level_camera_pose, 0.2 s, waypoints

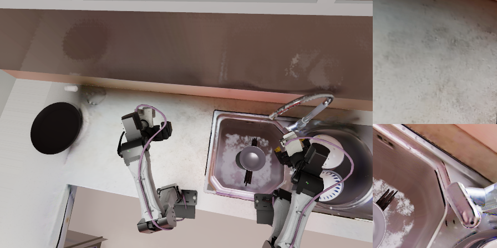R 262 971 207, -8 70 71, 90 -26 36, 75. L -261 879 280, 11 82 57, 99 -15 2, 83. Camera 1373, -15 94 31, 99 16 0
R566743302492570571590474536075 L435720320511582557599485502083

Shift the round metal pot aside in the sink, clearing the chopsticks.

R560752300482576562576471559071 L435720320515576563597478504081
